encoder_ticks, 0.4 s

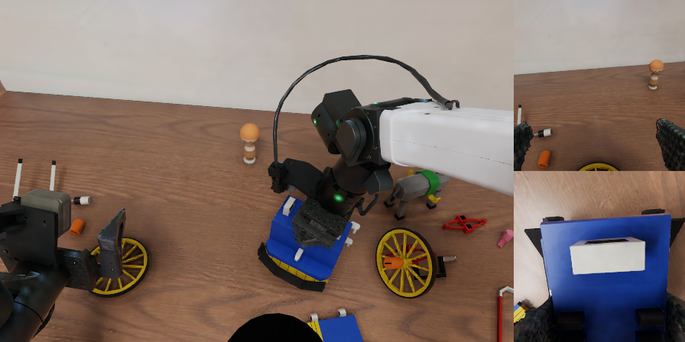R joints 25 102 72 -49 -11 -41, 318 -72 99, 10 24 -97, 92 -40 0, 65. L joints 4 0 4 -11 5 5, 235 253 188, 99 -2 -13, -3 -100 -8, 92. Camera -25 2 567, 70 4 -71, 9 -100 3
2332,3207,2870,1492,1926,1582,65,2097,2048,2088,1923,2100,2101,92

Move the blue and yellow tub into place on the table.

2331,3206,2875,1492,1918,1581,46,2097,2048,2088,1923,2100,2101,92
